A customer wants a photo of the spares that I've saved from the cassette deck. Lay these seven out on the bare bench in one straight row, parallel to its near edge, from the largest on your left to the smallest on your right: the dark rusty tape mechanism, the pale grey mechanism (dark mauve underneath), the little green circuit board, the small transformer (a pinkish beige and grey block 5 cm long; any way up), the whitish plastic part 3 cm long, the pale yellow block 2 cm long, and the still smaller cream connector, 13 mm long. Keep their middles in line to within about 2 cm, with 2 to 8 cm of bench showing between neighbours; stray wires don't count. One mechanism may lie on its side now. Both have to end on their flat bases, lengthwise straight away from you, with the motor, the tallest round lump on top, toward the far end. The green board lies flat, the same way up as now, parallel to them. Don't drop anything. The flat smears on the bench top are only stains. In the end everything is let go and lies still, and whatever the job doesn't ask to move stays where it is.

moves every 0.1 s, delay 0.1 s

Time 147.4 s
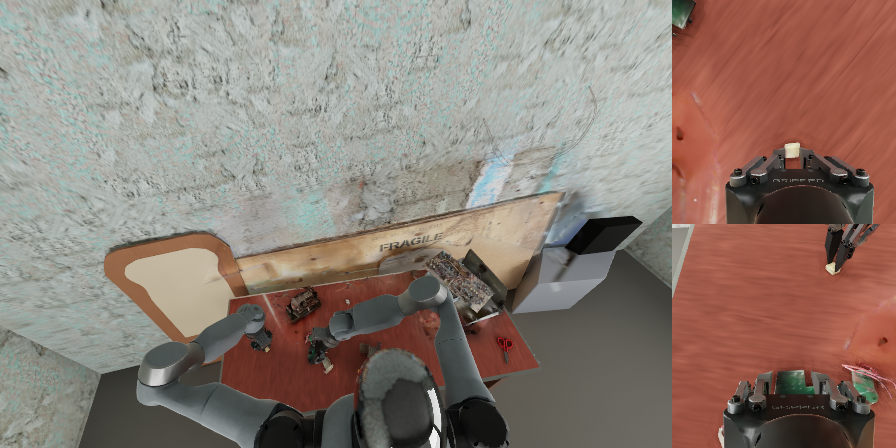C546 R459816358451587492485500599047e571699366 L411818369500600500423500436018e381685305

L501477501
L502473501
L503482503
L503493503
hold
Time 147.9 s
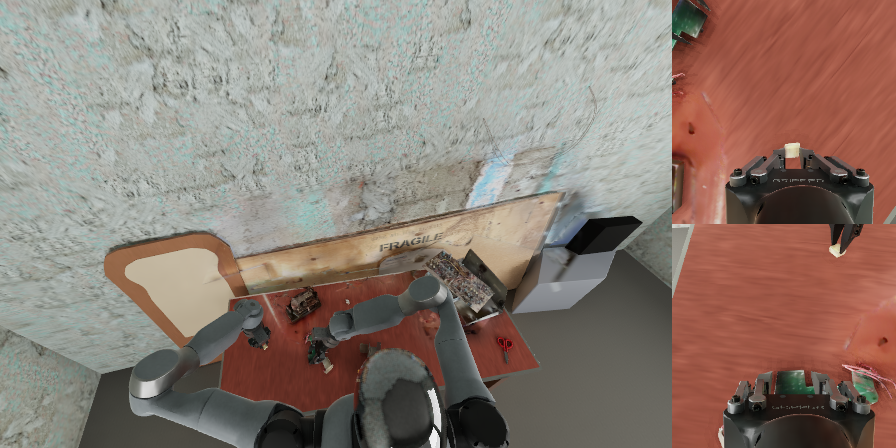C546 R459816358451587492485500599047e571699366 L411809369500600500423500436018e380684300

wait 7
R500488500
R501476500
R504472509
R508477516
R513485524500500500488 L513498501500504500490
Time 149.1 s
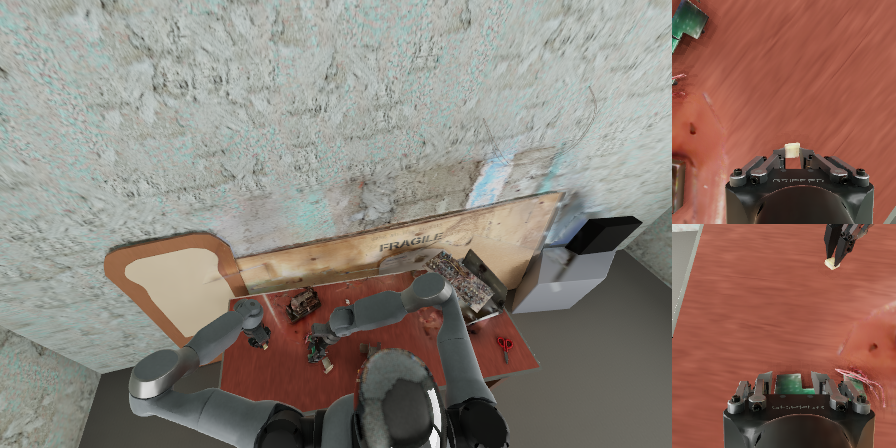C546 R460808360450586492485501599047e573694366 L411809369500600500423500436018e380684300

R515490529500500500488 L527495502500507500490
R516493533501501500492 L535494503501508500490
R516493533 L534495502500508500490
R516493532 L535496501500508500490
R516492533 L534496503500508500490
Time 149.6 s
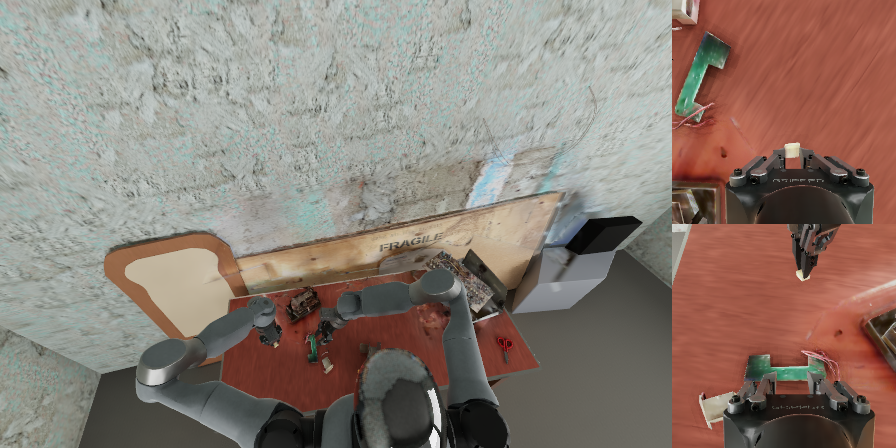C546 R467803373450586491484501599036e579689366 L425806370500600500416500445018e383681307

R516491533 L535498501499508500490
R516490533 L534498502500508500490
R516489532e512501499 L535499502500508500490
R516489532e512503499 L535499502500507500490
R515489531 L535500502500508500490
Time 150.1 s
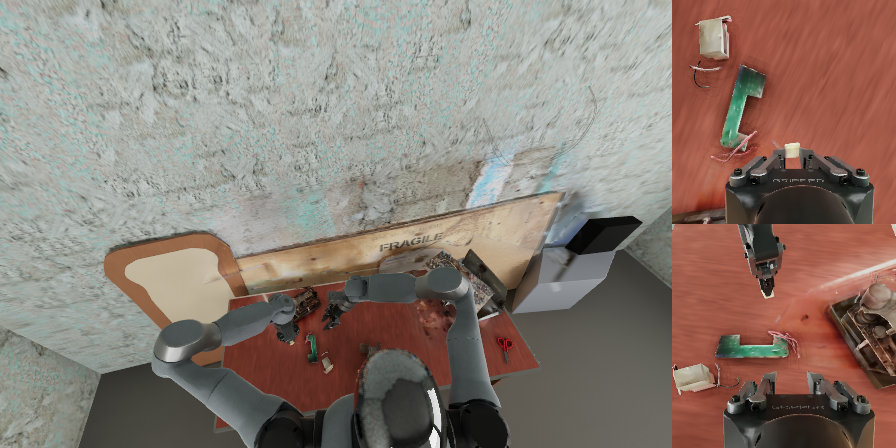C546 R475799388451587492484500599036e583686365 L443805371500600500410500457018e390677320

R514489530 L534501502500508500490
R515489532 L534501502500508500490
R516489533 L535501502500508499490
R517489533e507505500 L535501502500507499490
R517489532e507507500 L534502502500507500490
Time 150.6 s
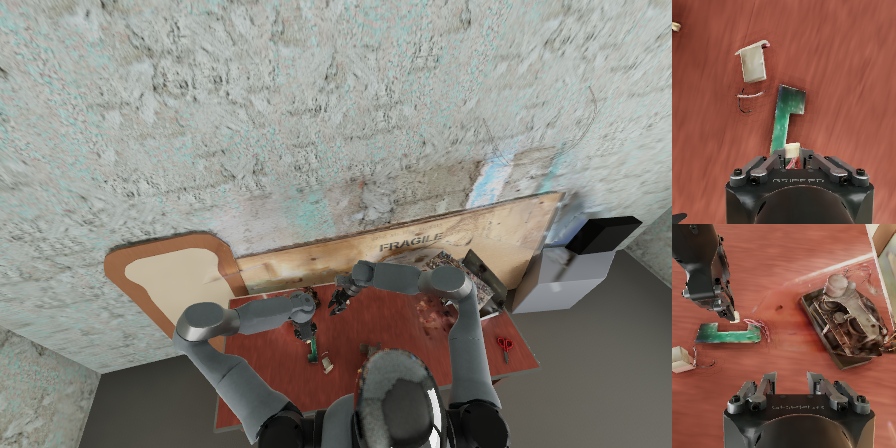C546 R482794402450586491484501599036e585686365 L460804372500600500404500471018e399675332

R515489530 L534501503500508500490
R515489530 L533501504500507500490
R515490532 L534501504500507500490
R515490531 L534502504500507500490
R510494519 L533501504501507500490
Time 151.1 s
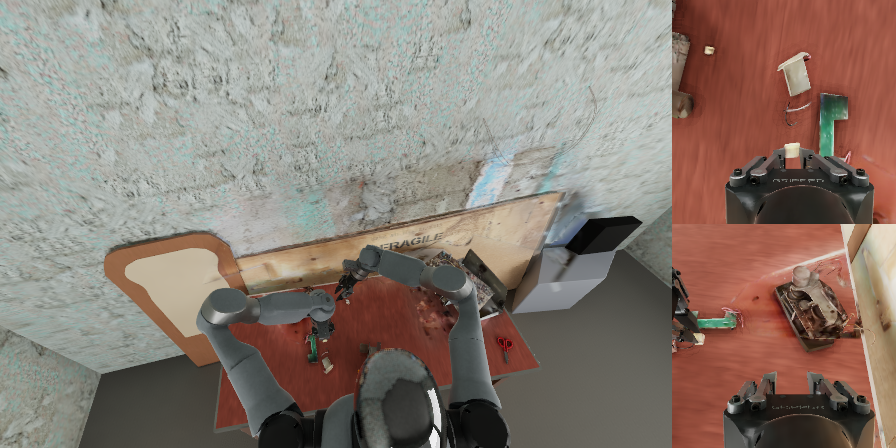C546 R490788417450586492485501599036e585687365 L478804373500600500401500484018e412675344

R504499507e503508500 L533501504501508500490
Re504508500 L534501504500508500490
L534501504500507500490
L533501505500507500490
L533502504500507500490
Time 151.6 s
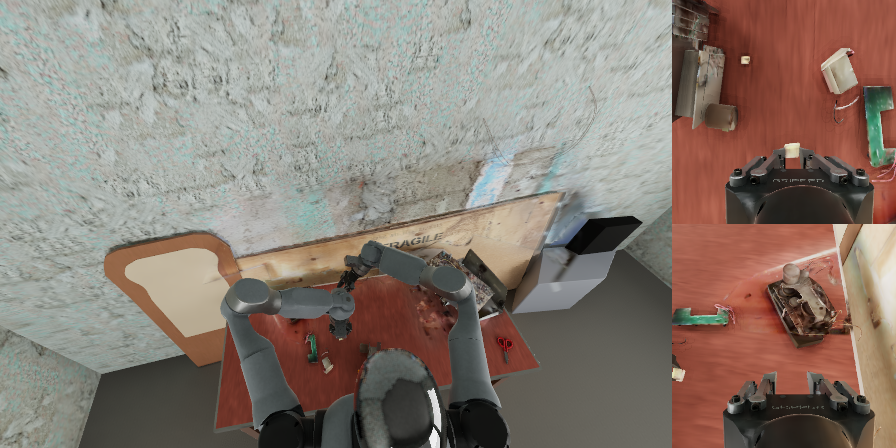C546 R491787420450586492485500599036e585689365 L496804375501600500400501498018e426676352

L533502504500507500490
L534501503500507500490
L534501505500507500490
L534502505500508500490
L532507505501507500490
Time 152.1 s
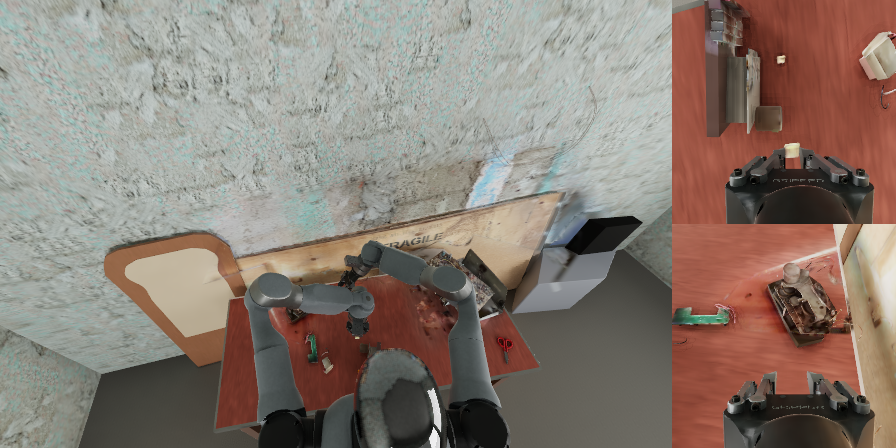C546 R491787420450586492485500599036e585689365 L514804376501600500401501512018e440678358

L528511504501506500490
Re503506500 L517509502500504500490e510520505
Re503506500 L507512502500503500490e501523503
L503517501499502500490
L501518499499502500490
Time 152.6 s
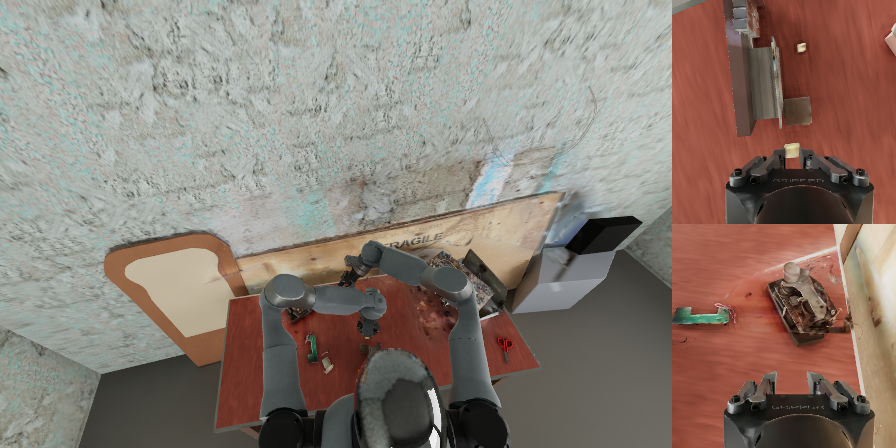C546 R491787420450586492485500599036e586690365 L523809377500600500402500522018e448684361

L501514500500502500490
L500511500
L501509500
L500509500
L500508499e499509500
